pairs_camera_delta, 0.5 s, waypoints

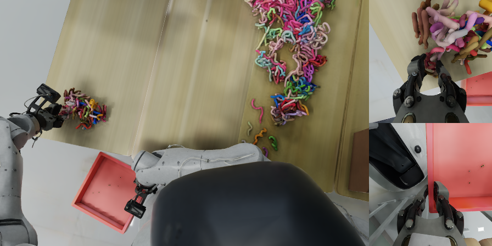R -158 266 1065, -19 53 82, -89 -45 8, 13. L -453 -35 1004, 25 -28 93, 85 51 -8, 22. Camera 1025, 0 -16 -99

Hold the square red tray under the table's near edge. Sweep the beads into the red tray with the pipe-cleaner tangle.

R: position x=+8 y=-12 z=-66 rotation rx=+0.8 ry=-0.9 rz=-6.3 grip=-13 | L: position x=+1 y=+2 z=+14 rotation rx=+0.0 ry=-0.2 rz=+0.0 grip=+39
